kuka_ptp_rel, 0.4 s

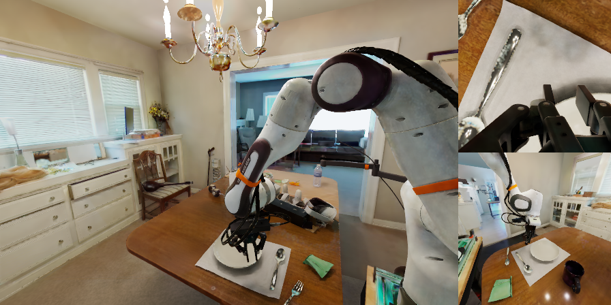R joints 16 24 -17 -133 15 145 39, 458 -16 84, -21 3 -98, 79 60 -15, 28. Camera 147 516 627, 60 -77 -21, -79 -61 -1

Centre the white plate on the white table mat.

PTP_REL {A1 13.34, A2 18.38, A3 -2.98, A4 28.48, A5 -21.53, A6 -18.82, A7 2.19}
GRIP(28.0)
